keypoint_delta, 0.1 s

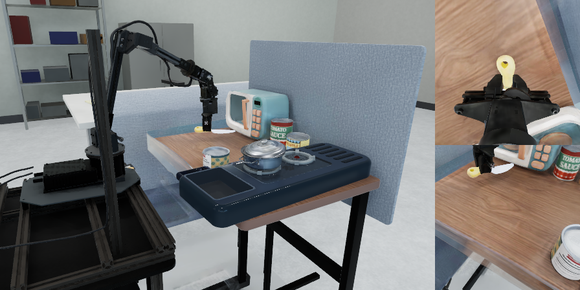R -33 293 1032, 3 100 3, 1 -3 100, 18. Camera 331, 0 32 95, 100 0 0

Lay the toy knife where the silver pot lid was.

R501520514495499514495501477
